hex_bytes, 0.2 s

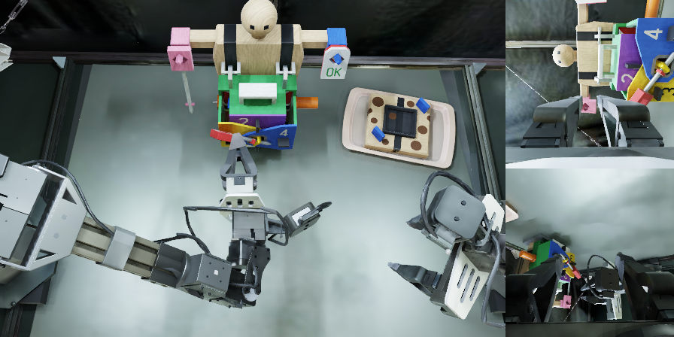R 213 606 146, -55 77 33, -51 0 -86, 60. L -20 605 305, 1 -5 100, 0 100 5, 17. Camera 808, 0 92 40, 100 0 0

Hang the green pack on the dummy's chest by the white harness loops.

8008008008008008000DD72C7967B4800800800B9C
